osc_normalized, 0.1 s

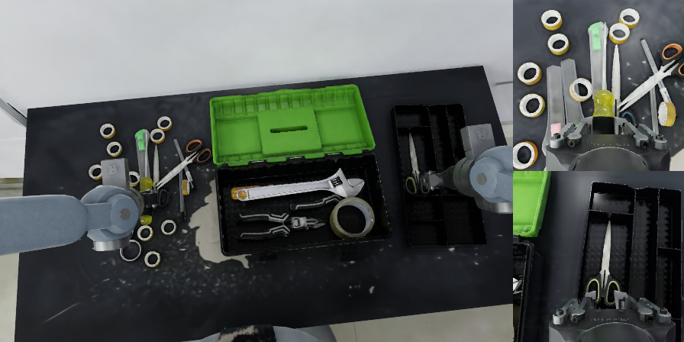R 380 -436 72, 25 0 -97, 2 -100 0, 26. L 423 215 25, 34 0 -94, 0 -100 0, 31. Camera 145 -18 1014, 30 -3 -95, -11 -99 0

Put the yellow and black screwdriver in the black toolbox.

[0.000, 0.000, 0.000, 0.000, 0.000, 0.000, 0.49, 0.001, -0.005, 0.007, 0.000, 0.000, 0.000, 1.00]
